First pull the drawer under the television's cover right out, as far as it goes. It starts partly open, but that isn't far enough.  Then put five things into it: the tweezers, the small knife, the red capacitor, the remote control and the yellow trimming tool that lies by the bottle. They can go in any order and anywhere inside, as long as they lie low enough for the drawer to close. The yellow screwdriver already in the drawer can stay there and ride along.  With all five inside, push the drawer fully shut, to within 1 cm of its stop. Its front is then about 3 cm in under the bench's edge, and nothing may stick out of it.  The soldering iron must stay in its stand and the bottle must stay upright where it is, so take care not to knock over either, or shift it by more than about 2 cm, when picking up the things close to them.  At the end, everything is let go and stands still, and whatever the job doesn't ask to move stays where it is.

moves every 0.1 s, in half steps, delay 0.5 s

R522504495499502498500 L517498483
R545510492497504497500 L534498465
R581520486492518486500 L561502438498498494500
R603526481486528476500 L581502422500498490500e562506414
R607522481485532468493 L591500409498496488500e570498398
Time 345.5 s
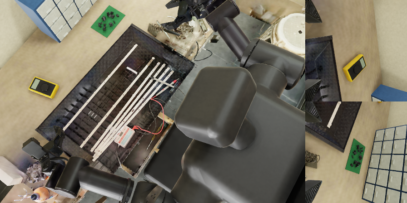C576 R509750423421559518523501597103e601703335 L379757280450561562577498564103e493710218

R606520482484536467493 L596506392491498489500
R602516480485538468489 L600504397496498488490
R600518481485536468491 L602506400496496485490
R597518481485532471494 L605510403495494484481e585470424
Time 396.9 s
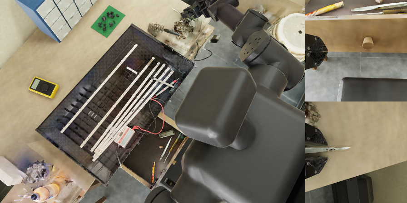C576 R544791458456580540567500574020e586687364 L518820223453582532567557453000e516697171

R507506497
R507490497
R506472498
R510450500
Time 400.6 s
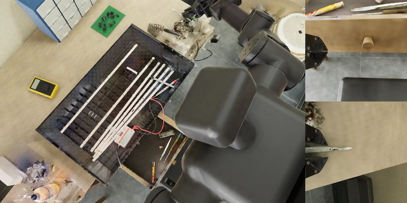C576 R545790456456581539566500575022e591687363 L518820223453582532567557453000e516697171

R499510496
R501510494
R501510492
R502510490
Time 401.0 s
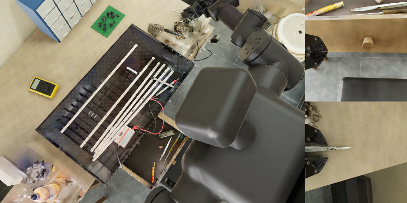C576 R544791458455580539566500575022e585687364 L518820223453582532567557453000e516697171

R502510490
R502510490
R502510490
R504510492
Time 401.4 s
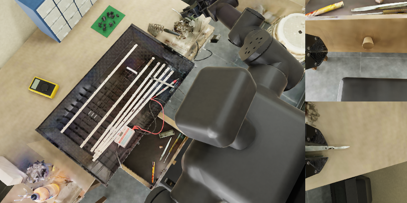C576 R544791458455580540566500575022e583687365 L518820223453582532567557453000e516697171

R504510492
R504508492
R502508490
R504510492
R504510492
R504508492
R504508492
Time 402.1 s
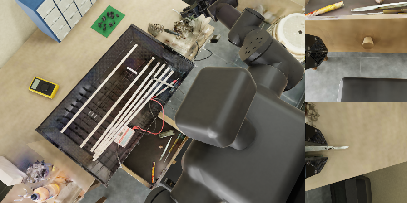C576 R544791458455580540566500575022e583686365 L518820223453582532567557453000e516697171

R505510491
R507510492
R507510492
R507508492
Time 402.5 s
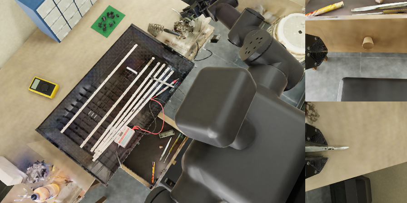C576 R543791458455580540566500575023e583687365 L518820223453582532567557453000e516697171

R507508492
R507510492
R507510492
R507508492
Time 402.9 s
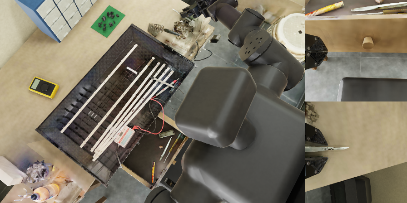C576 R543791458455580540566500575023e583687365 L518820223453582532567557453000e516697171

R507508492
R507508492
R507510492
R507510492
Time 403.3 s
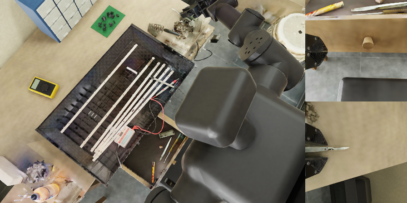C576 R543791458455580540566500575023e583687365 L518820223453582532567557453000e516697171

R507500492497500497495
R507492489497500497495
R508494491499500498495
R507496499
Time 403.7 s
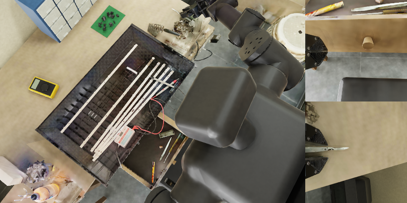C576 R543791458455580540566500575023e584687365 L518820223453582532567557453000e516697171

R505500503
R504500505
R499500506
R495500504
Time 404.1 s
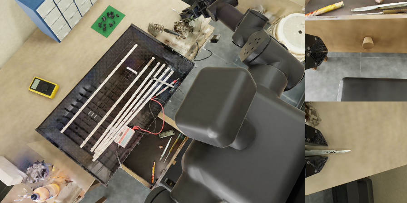C576 R543791456456581538566501575020e587687364 L518820223453582532567557453000e516697171

R497500505
hold
hold
hold
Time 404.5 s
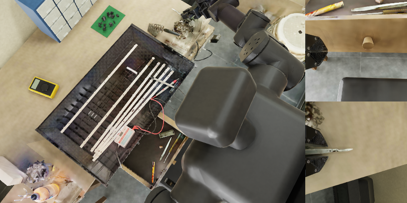C576 R544792456456581539566500575018e588688363 L518820223453582532567557453000e516697171

hold
hold
R499502498
R499504498
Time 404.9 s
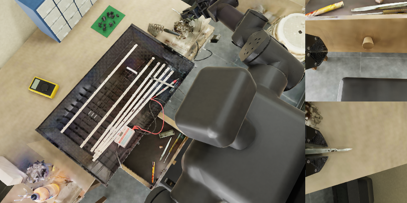C576 R544792456456581539566500575018e586687364 L518820223453582532567557453000e516697171

R499504498500500500482
R500504497500500500482
R503504497499500498488
R505504496499500498491
R505504496499500498491
R506504498500502500491
R506504498
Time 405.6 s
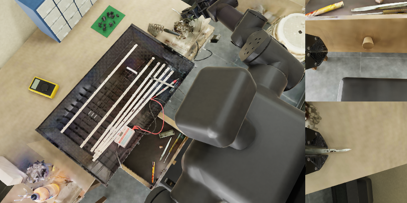C576 R543792457456581539566500575011e586687364 L518820223453582532567557453000e516697171

R506504498
R506504498
R506504498
R506504498
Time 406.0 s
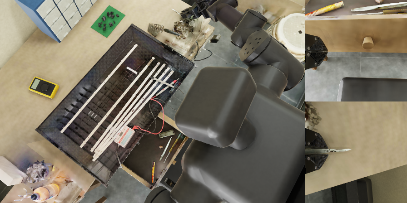C576 R543792457455581539566500575010e585687364 L518820223453582532567557453000e516697171

R506504498
R506504498
R506504498
R504504499
R504502499
R503502497
R503502497
R503504497
R503504497
R503502497
